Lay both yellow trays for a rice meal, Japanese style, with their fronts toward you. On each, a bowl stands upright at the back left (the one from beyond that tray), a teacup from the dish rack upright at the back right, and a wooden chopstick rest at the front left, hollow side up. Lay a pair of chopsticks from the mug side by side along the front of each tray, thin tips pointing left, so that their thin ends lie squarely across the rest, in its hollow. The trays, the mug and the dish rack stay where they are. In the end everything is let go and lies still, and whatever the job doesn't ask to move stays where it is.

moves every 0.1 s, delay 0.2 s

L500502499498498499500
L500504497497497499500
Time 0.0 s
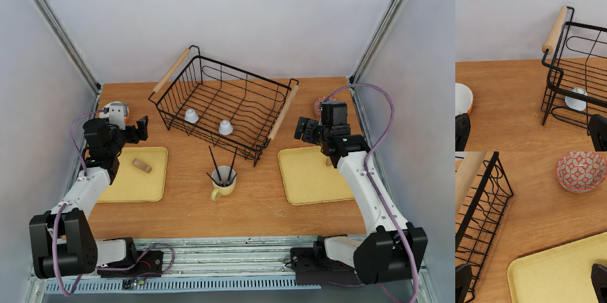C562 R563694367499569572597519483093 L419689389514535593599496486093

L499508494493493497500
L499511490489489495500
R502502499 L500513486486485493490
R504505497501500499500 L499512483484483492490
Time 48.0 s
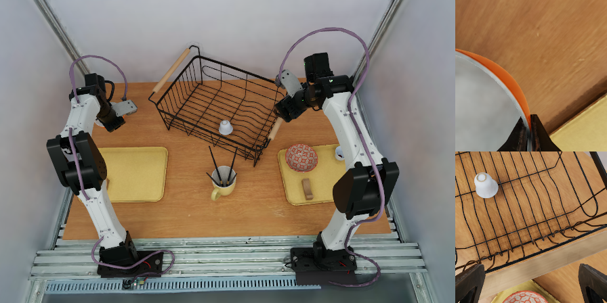C562 R542686385460581544573498569073 L393725399489596527560528425003

R467517512497493496500 L494477464506500500497
R467519512496493496500 L494480467508501500497
R468520512496493496500 L495484467507501500497
R469524511496492495500 L494490467507501500497
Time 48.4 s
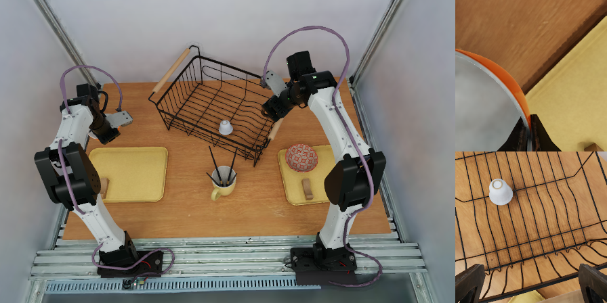C562 R532689387458582538567500574073 L393723383489597523561525425003

R469526510496492495500 L494495469508501501497
R470526510496492495500 L495499471507501501497
R469530510496492494500 L495505476507501501497
R467534510496491494500 L495509483508501501497
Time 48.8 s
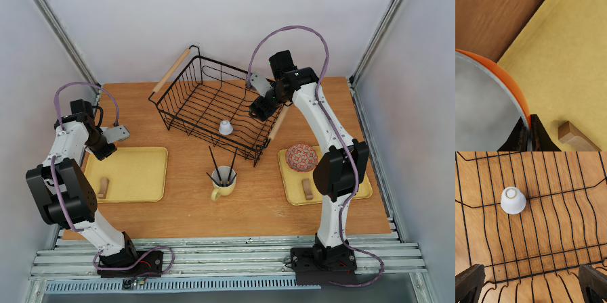C562 R522694390456584531561502579073 L393725368490597522562524425003

R474531507497493494500 L495508492508501500497
R475533507498494495500 L495507500508501500497
R479532507500496496500 L494503509509502501497
R479530510501497497500 L495502511509501501497
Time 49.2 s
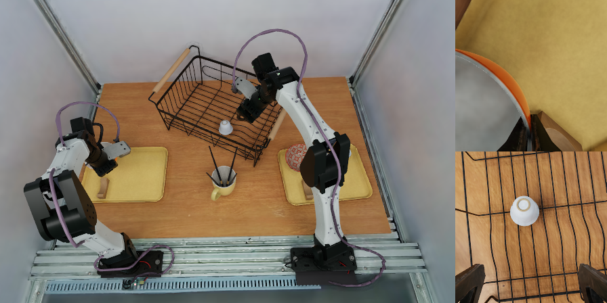C562 R512701391456586524556505583073 L393732358490597521562522425003

R483525511502498497500 L495499510508501501497
R485527512502499497500 L495497511507501500497
R488526512502500497500 L495496511507501500497
R488525512502500498500 L495497510506500500497
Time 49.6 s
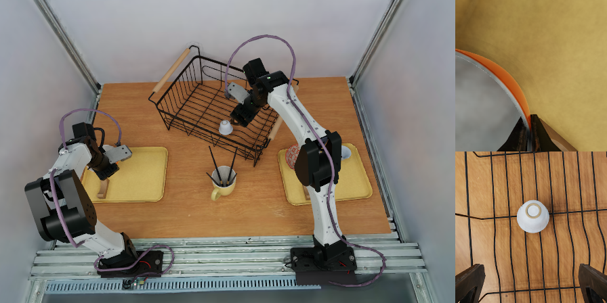C562 R508707391456587522553505585073 L393735358490597523561524424003

R489525511 L496499509506500500497
R489527509 L496499508505500500497
R491527508 L496498508505500500497
R491526507 L496498508505500499497
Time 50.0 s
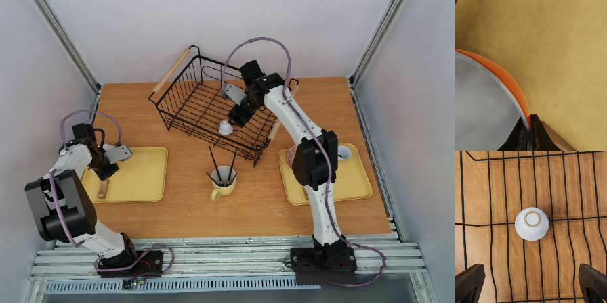C562 R505709393456587523552504585073 L392736358489596525561526425003

R492526507 L496499508504500499497
R492525507 L497499508504500499497
R494523507500500497500 L497499508504500499497
R495521506500500497500 L497499507503500499497
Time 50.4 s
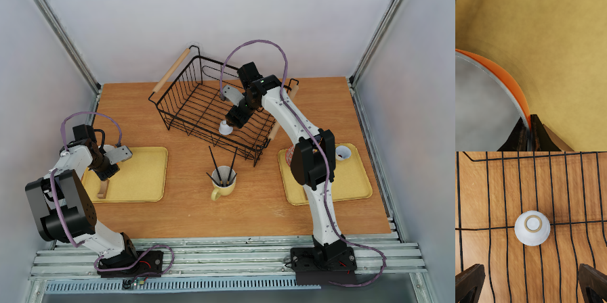C562 R504712394456587523552504585073 L392737359489596525561527425003

R496519505500500497500 L497499506503500499497
R496517505 L497498506503500499497
R496516505 L497498506503500499497
R496516505 L498498506
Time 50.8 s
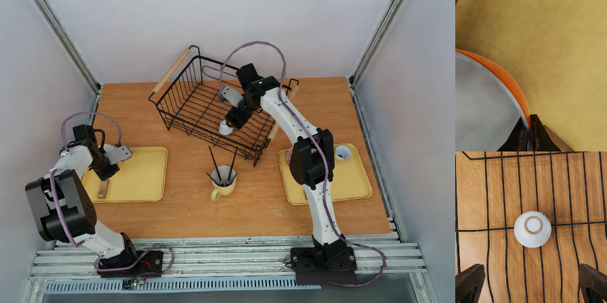C562 R503713394456587522552504585073 L392737359489596526561527425003

R496515504 L498498505
R498511503 L499498504
R500504502 L499498503
L500498502
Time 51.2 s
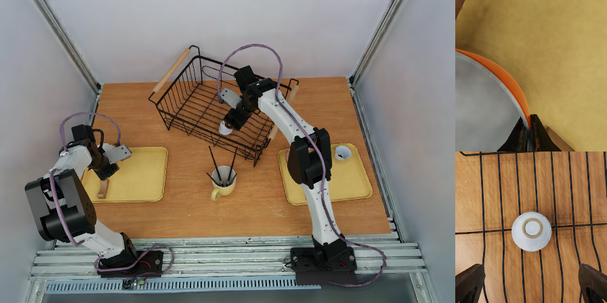C562 R502717395458588522552503585073 L392737360490596528561528426003

L500498502
L500498502
L500498502
R501498499 L500499502
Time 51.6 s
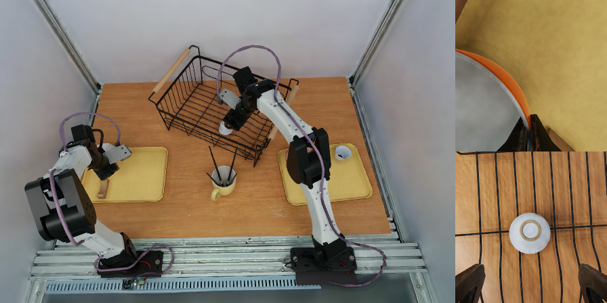C562 R502718395458588523552503585073 L392737360490595528561528426003

R501498499 L500498502
R500497500 L500498501
R500497500 L500499501
R500497500
R500497500
R498502502 L500498501500500500525
R495507503 L500498501500500500525
R489520507 L500499500500500500520
R483532510 L501503496
R480541511 L502504494
